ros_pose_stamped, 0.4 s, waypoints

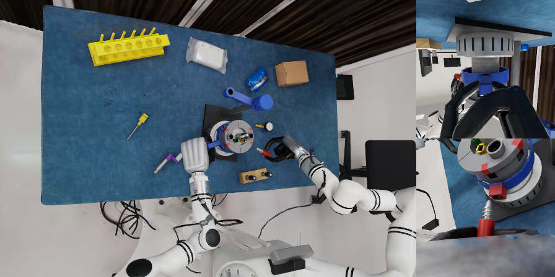R 351 -104 120, -14 72 -68, 82 -29 -49, 19, tips -10 99 115, -28 116 144, -26 72 85, -38 80 64, -56 81 57. L 383 90 88, 32 -91 -25, 94 33 1, 17, tips 22 98 108, 47 119 135, 41 79 83, 54 82 67, 68 86 54. Camera 345 507 967, 6 -42 -91, -1 -91 42
right_pose: {position: {x: 0.3515, y: -0.1044, z: 0.1196}, orientation: {x: -0.794, y: -0.456, z: -0.128, w: 0.380}}
right_gripper: {position: 0.0193}
right_thumb: {thumb_x: -0.0096, thumb_y: 0.0989, thumb_z: 0.1150}
right_index: {index_x: -0.0283, index_y: 0.1155, index_z: 0.1441}
right_middle: {middle_x: -0.0258, middle_y: 0.0716, middle_z: 0.0854}
right_ring: {ring_x: -0.0376, ring_y: 0.0799, ring_z: 0.0644}
right_little: {little_x: -0.0557, little_y: 0.0810, little_z: 0.0570}
left_pose: {position: {x: 0.3835, y: 0.0902, z: 0.0882}, orientation: {x: 0.462, y: 0.643, z: -0.351, w: 0.501}}
left_gripper: {position: 0.0169}
left_thumb: {thumb_x: 0.0215, thumb_y: 0.0976, thumb_z: 0.1078}
left_index: {index_x: 0.0473, index_y: 0.1187, index_z: 0.1349}
left_middle: {middle_x: 0.0406, middle_y: 0.0793, middle_z: 0.0830}
left_ring: {ring_x: 0.0537, ring_y: 0.0820, ring_z: 0.0669}
left_little: {little_x: 0.0680, little_y: 0.0856, little_z: 0.0542}

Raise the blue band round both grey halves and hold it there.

right_pose: {position: {x: 0.3514, y: -0.1046, z: 0.1195}, orientation: {x: -0.794, y: -0.456, z: -0.128, w: 0.380}}
right_gripper: {position: 0.0000}
right_thumb: {thumb_x: -0.0096, thumb_y: 0.0989, thumb_z: 0.1152}
right_index: {index_x: -0.0283, index_y: 0.1152, index_z: 0.1440}
left_pose: {position: {x: 0.3841, y: 0.0908, z: 0.0991}, orientation: {x: 0.462, y: 0.642, z: -0.351, w: 0.501}}
left_gripper: {position: 0.0000}
left_index: {index_x: 0.0472, index_y: 0.1183, index_z: 0.1347}
